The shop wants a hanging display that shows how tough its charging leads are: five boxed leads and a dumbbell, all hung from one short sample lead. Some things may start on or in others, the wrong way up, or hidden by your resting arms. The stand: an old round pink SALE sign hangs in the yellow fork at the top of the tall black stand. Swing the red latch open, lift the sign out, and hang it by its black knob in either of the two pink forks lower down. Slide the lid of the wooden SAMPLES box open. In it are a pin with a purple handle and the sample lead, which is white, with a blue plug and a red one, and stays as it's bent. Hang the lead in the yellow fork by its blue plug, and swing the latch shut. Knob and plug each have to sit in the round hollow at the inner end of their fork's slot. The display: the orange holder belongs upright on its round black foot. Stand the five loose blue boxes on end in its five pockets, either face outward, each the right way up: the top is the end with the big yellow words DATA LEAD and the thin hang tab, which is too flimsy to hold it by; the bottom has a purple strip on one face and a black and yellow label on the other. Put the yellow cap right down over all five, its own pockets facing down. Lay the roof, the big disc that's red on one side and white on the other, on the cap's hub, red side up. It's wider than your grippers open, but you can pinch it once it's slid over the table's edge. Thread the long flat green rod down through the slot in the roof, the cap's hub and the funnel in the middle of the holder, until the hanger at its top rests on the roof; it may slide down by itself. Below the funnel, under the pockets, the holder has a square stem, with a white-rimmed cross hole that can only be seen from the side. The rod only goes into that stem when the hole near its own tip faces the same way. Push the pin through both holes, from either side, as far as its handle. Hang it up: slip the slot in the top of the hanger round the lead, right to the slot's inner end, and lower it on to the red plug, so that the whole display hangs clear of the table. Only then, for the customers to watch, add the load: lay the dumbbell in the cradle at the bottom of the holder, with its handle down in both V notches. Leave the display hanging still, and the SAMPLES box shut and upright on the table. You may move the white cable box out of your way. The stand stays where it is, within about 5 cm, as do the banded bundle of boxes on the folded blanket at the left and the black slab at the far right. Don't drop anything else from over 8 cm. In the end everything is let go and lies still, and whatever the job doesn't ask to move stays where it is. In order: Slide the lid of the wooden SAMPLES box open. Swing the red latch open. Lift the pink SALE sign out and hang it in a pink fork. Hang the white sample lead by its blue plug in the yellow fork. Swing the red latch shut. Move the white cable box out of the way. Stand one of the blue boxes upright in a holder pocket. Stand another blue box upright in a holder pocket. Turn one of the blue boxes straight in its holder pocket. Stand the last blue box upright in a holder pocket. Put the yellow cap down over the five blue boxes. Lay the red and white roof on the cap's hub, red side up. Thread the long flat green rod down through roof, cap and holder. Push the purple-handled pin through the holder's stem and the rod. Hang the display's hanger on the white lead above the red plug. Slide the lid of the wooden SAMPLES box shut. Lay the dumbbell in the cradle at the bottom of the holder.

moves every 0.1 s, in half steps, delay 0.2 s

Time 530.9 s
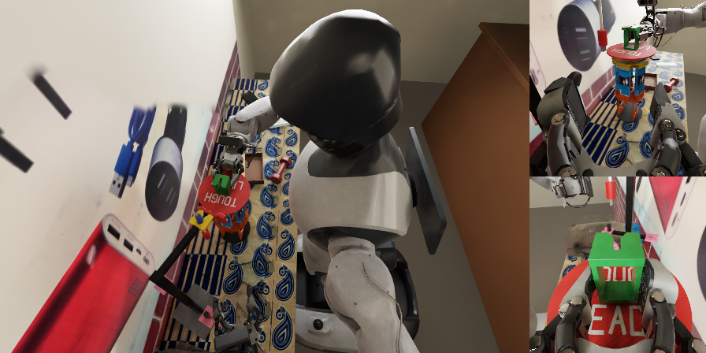C556 R463675354480505402402501520048e539666463 L477671280472485595596500528068e559638205

R501466450
R503468448
R503472448
R503474450
R503478468
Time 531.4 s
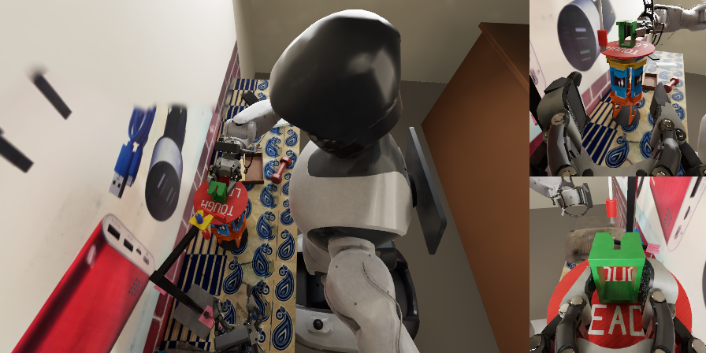C556 R462671344480505402402501520048e533670460 L477671280472485595596500528068e559638205

R505480472
R501484470498500502490
R503482468
R506480479
R504482482496500504490
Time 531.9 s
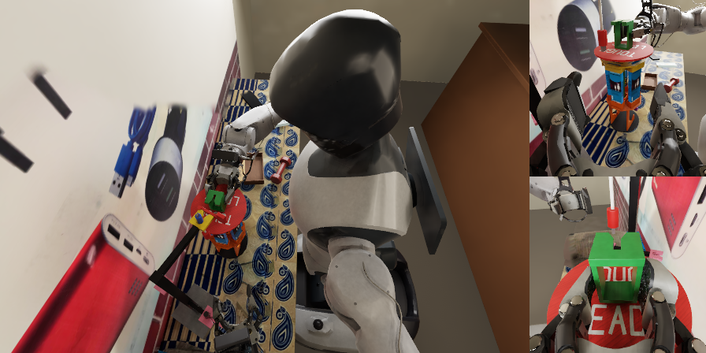C556 R462670337480505402402502520048e529674457 L477671280472485595596500528068e559638205

R502484484
R504484482
R506484481
R503482486
R503482486
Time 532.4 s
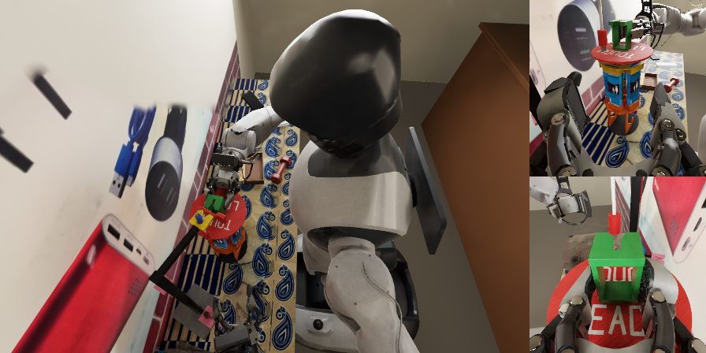C556 R462670333479505402402501521048e526676455 L477671280472485595596500528068e559638205

R503482486
R503484490
R502484496
R502484498
R502484498e500508496
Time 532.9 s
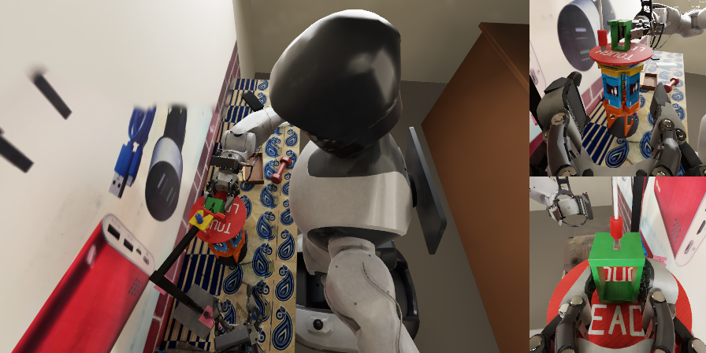C556 R462670331480505402402501520048e525677454 L477671280472485595596500528068e559638205

R502486498e500508496
R502484498
R502482498
R502482498
R502482498
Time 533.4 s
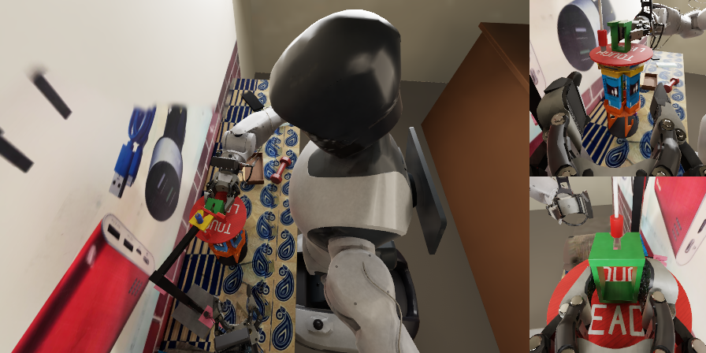C556 R462670331480505402402501520048e524678453 L477671280472485595596500528068e559638205

R500482498
R500480498
R500482500
R500482500
R500482500
R499478490
R496476478496500504490
R496472463494498503490
R496472455494498503490
R496474455496498504490
R498476460
R496480463
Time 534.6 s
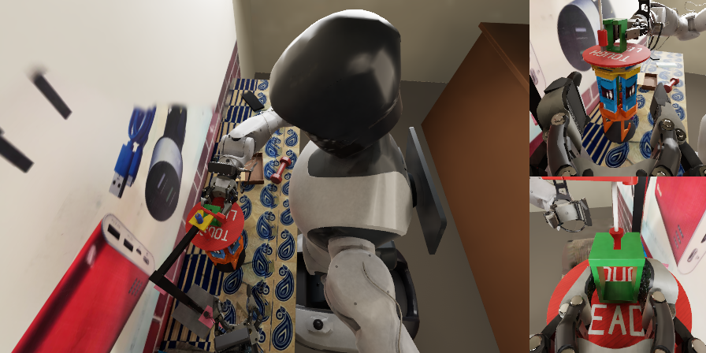C556 R460668323480504402402501520048e519680448 L477671280472485595596500528068e559638205

R495482465
R497484470
R497484474
R496482476
R496482478e488514477
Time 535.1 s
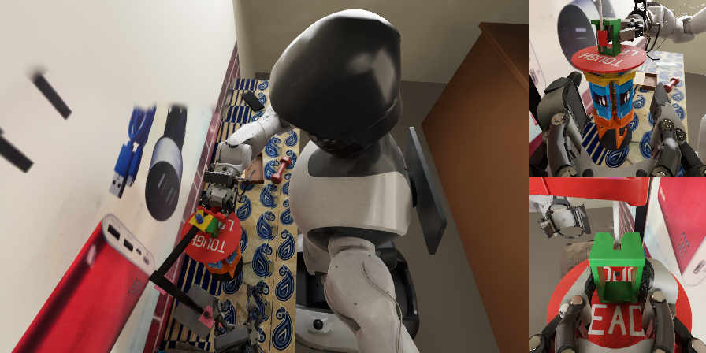C556 R459668316480504402402501520048e514683442 L477671280472485595596500528068e559638205

R498482478e488514477
R496480479494500501490
R497484486494500501490
R501490492
R502494496
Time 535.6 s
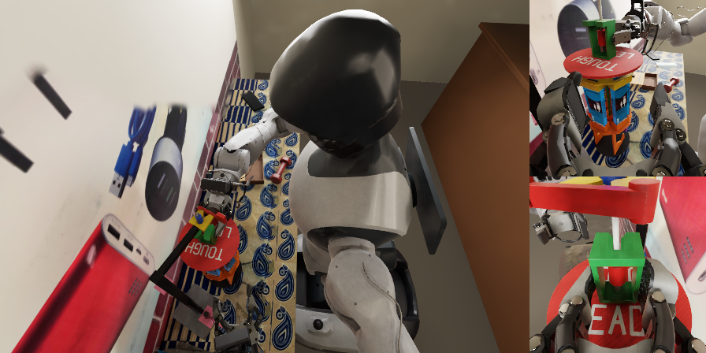C556 R458668311480504402402501520048e511685438 L477671280472485595596500528068e559638205

R502494498
R502492500
R502492500
R502494502
R500496502
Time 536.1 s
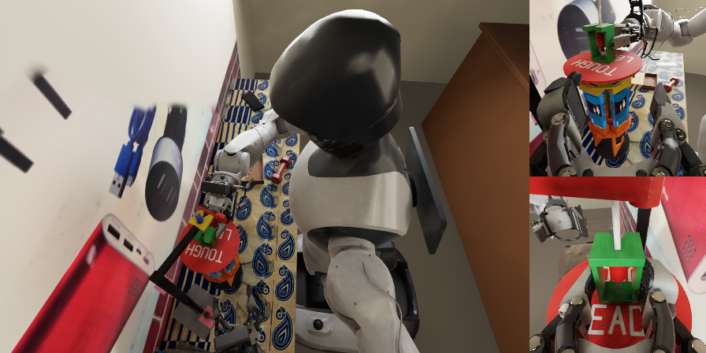C556 R458670310480504402402501520048e512686438 L477671280472485595596500528068e559638205

R500496502
R500496502
R500500502
R498502502
hold
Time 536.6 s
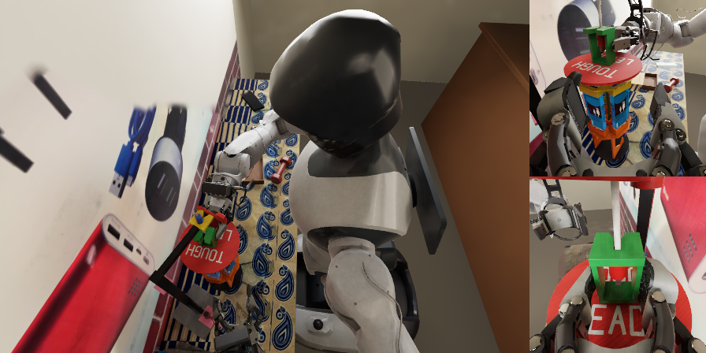C556 R458671311480502402402501520048e512687438 L477671280472485595596500528068e559638205

hold
hold
hold
R500500502500500502518
R500500502500500500518
R501500506500500500516
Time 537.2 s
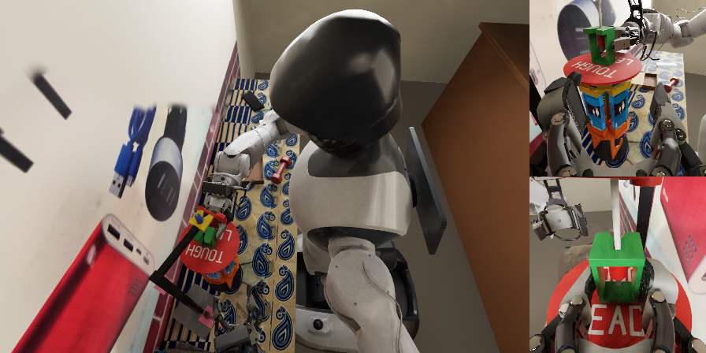C556 R458671311480502402402500520048e513687438 L477671280472485595596500528068e559638205

R503500512
R507498531
R509498547
R510500559
R510500563
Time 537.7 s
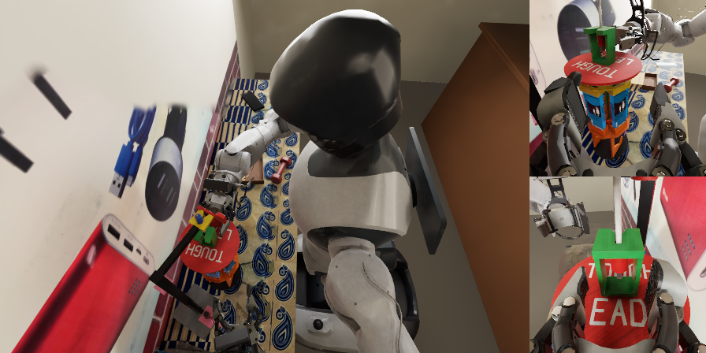C556 R459671316481501402402500519064e516685442 L477671280472485595596500528068e559638205

R508498559504502498500
R505496553508502499500
R506500561516502502500
R505508573524502502500
R502520575526504503500e544462541
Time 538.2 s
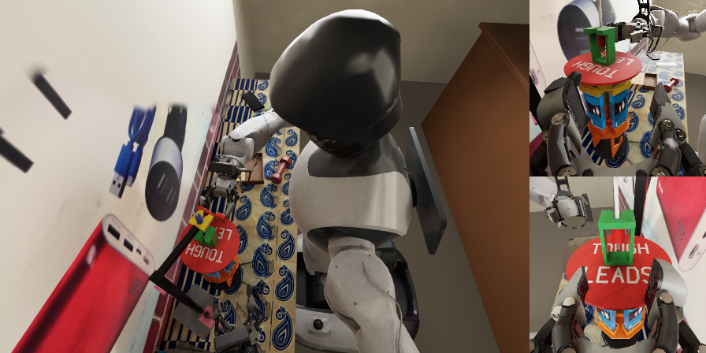C556 R461671330481507402402501520064e524679452 L477671280472485595596500528068e559638205

R503528571524506504500e547468535
R507534567522504504500
R509540567522504504500
R507542565522506504500
R512544564524506504500
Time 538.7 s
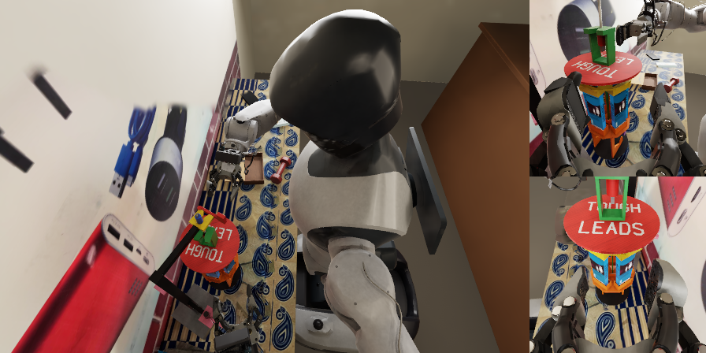C556 R463678347477525406403493522064e534670460 L477671280472485595596500528068e559638205

R508528541516504504500
R508528541514502503500
R511536549518502506500
R512546564524506504500
R510528541516504502500
